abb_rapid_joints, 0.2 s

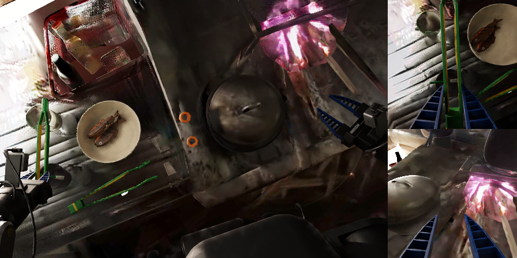R joints 31 -32 -33 -103 64 -56 6, 299 -401 152, 85 41 -34, 44 -90 0, 46. L joints 8 70 2 -114 -115 -56 -88, 373 380 97, 47 -16 -87, -34 -94 -1, 28. Camera 183 9 1001, 19 -7 -98, -32 -95 0
T_ROB_R: MoveAbsJ [31.2,-32.0,-33.4,-103.3,63.8,-56.0,6.5], vmax, fine, tool0;
T_ROB_R: g_MoveTo 45.9;
T_ROB_L: MoveAbsJ [7.5,70.4,1.7,-113.6,-115.0,-56.3,-88.3], vmax, fine, tool0;
T_ROB_L: g_MoveTo 27.8;

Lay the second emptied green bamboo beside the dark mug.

T_ROB_R: g_MoveTo 47.4;
T_ROB_L: MoveAbsJ [18.2,68.8,10.4,-112.1,-116.3,-52.5,-93.0], vmax, fine, tool0;
T_ROB_L: g_MoveTo 0.0;
